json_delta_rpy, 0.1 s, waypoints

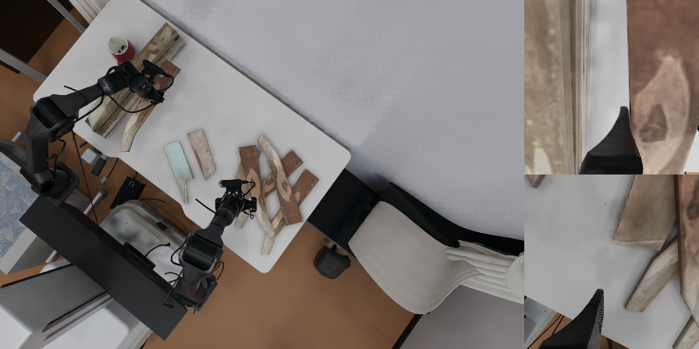R 297 -251 94, -2 0 -100, 62 -79 -1, 99. L 435 240 152, 0 1 -100, 9 -100 -1, 61. Camera 356 -325 1443, 7 5 -100, 59 -81 0

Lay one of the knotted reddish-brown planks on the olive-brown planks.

{"right": {"position": {"x": 21.2, "y": -80.2, "z": -19.8}, "rotation": {"roll": 0.4, "pitch": 0.5, "yaw": 8.8}, "grip": 1.00}, "left": {"position": {"x": 30.0, "y": 91.7, "z": 3.8}, "rotation": {"roll": 0.6, "pitch": -0.1, "yaw": -6.2}, "grip": 0.21}}
